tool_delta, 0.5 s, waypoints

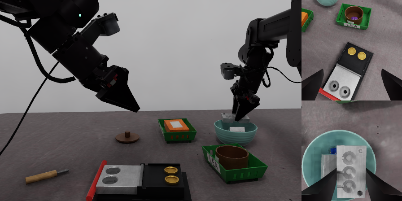R 253 221 741, -25 96 11, 10 -9 99, 40. L -48 114 469, 63 73 28, 42 -1 -91, 83. Camera 307, 0 23 97, 100 0 0

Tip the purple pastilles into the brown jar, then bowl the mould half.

R500498500500501500488 L499499500
